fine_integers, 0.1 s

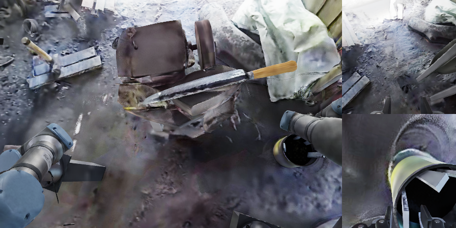R 508 -609 225, -14 5 -99, -91 -40 11, 42. L 375 507 859, 50 -20 -84, -30 -95 5, 42. Camera 162 -217 1431, 21 21 -96, 30 -95 -14
50771,-60900,22488,25835,-17030,-2212,4209,37515,50689,85856,28604,-4148,8222,4211

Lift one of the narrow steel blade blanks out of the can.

50713,-60847,21822,25843,-17038,-2192,206,37589,50784,85914,26829,-7074,8285,4250
